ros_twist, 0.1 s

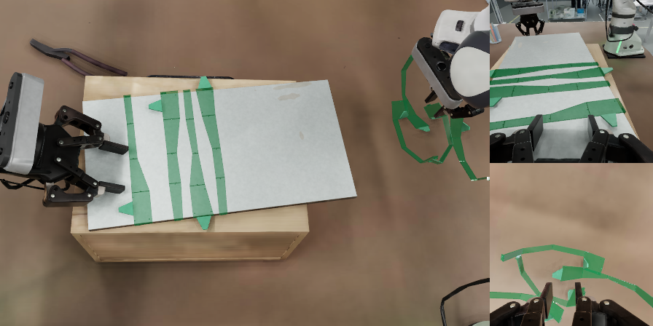R 458 -453 114, 1 0 -100, 92 39 0, 31. L 270 112 229, -1 -86 -50, -100 1 0, 57. Camera 0 1 917, 38 -10 -92, -2 -100 10

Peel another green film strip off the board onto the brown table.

right_twist: {linear: {x: -0.006, y: 0.128, z: 0.183}, angular: {x: -0.04, y: 0.17, z: -0.14}}
right_gripper: {position: 0.031}
left_twist: {linear: {x: 0.000, y: 0.000, z: 0.000}, angular: {x: 0.00, y: 0.00, z: 0.00}}
left_gripper: {position: 0.056}
